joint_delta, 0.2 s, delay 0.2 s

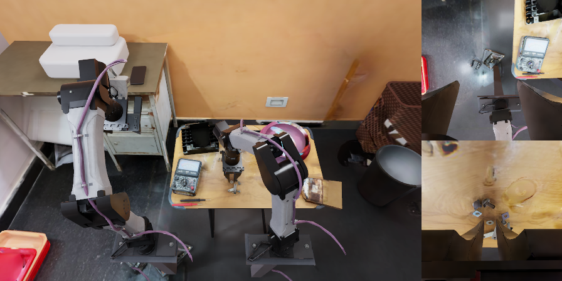R joints 29 108 69 -50 0 26, 252 -72 14, -1 0 -100, 4 -100 0, 18. L joints 10 85 111 -88 6 11, 273 269 312, 48 -1 -88, -3 -100 -1, 87. Camera -178 -24 905, 57 4 -82, 2 -100 -3

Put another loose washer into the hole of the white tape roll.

R502508503498504502482
